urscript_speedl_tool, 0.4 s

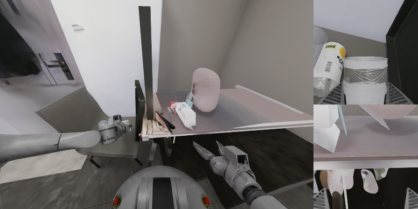R 277 457 295, -2 39 92, 100 -1 3, 119. L -256 562 515, -9 67 73, 96 -13 24, 65. Base. Camera 648, 0 55 84, 100 0 0

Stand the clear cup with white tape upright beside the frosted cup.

speedl(in_tool([0.000, 0.000, 0.000, 0.00, 0.00, 0.00]), a=5) # right
rq_move(2) # right
speedl(in_tool([-0.018, -0.028, -0.055, -0.07, 0.72, 0.13]), a=5) # left
rq_move(125) # left
set_base([0.000, 0.000, 0.000])
